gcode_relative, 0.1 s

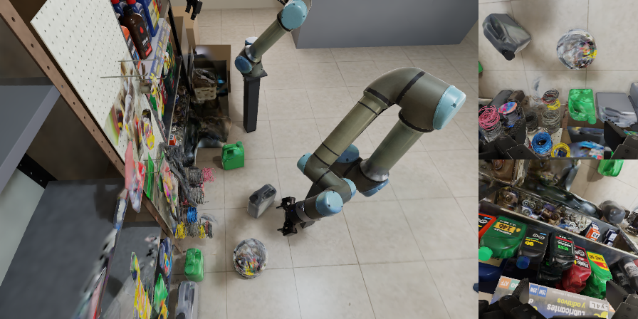R 376 -530 438, 49 1 -87, -2 100 0, 88. L 379 601 115, 32 -31 -89, 42 89 -16, 87. Camera 688 907 1128, -22 -53 -82, -92 39 0

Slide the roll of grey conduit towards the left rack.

T2 G91 G1 X-0.2 Y4.8 Z-26.6 A-0.4 B0.7 C-1.9 S87.3
